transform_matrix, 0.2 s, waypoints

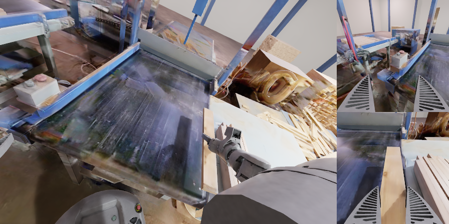R 278 -538 100, 63 -43 -65, -56 -83 1, 68. L 350 253 194, 93 -2 -38, -2 -100 0, 119. Base. Head -29 51. Camera 68 -4 613, 54 -48 -69, -35 -87 33
right matrix: 0.546 -0.556 0.626 0.278 -0.355 -0.831 -0.428 -0.538 0.758 0.012 -0.652 0.100; gripper: 0.068
left matrix: 0.377 -0.020 0.926 0.350 -0.005 -1.000 -0.020 0.253 0.926 0.003 -0.377 0.194; gripper: 0.119
base: 0.000 0.000 0.000
head: -0.500 0.883

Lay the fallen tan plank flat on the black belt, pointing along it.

right matrix: 0.548 -0.563 0.619 0.296 -0.358 -0.827 -0.434 -0.514 0.756 0.017 -0.655 0.096; gripper: 0.028
head: -0.500 0.881
